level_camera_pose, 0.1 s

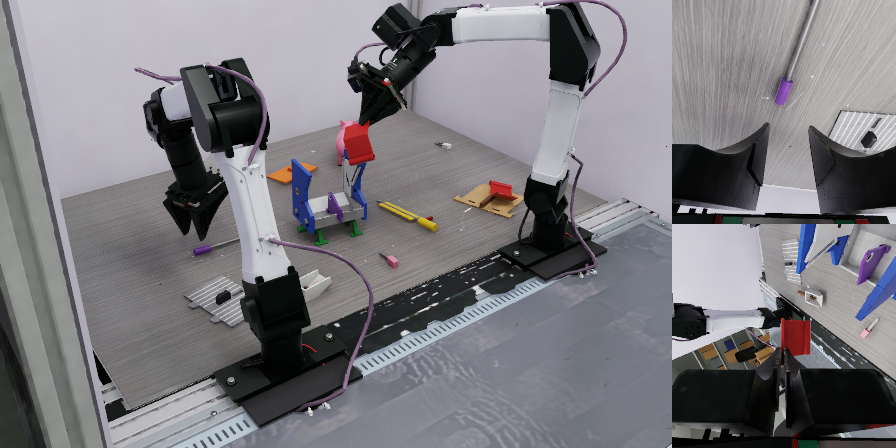R 54 495 1236, -72 55 -42, 47 83 28, 3. L -264 683 1150, 17 97 15, 81 -6 -58, 44. Camera 745, 0 50 86, 100 0 0
R514624559428555458547583528003 L434671537517597515581494442044

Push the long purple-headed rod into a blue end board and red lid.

R514624559428555458547583528000 L435663534515597519598488483045
